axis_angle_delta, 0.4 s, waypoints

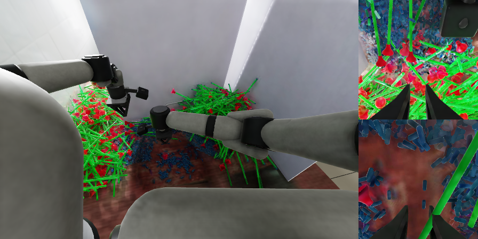R 465 127 41, 0 -1 -100, 99 12 0, 22. L 496 285 185, -1 0 -100, -99 -13 1, 16. Base. Camera 61 59 594, 70 0 -72, 1 -100 0

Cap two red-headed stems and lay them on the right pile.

right position: 0.5 0.3 -0.9; rotation: 0.99 -0.12 0.06 0.4; gripper: 1.6
left position: 0.0 0.0 0.0; gripper: 1.6
base: 0.0 0.0 0.0
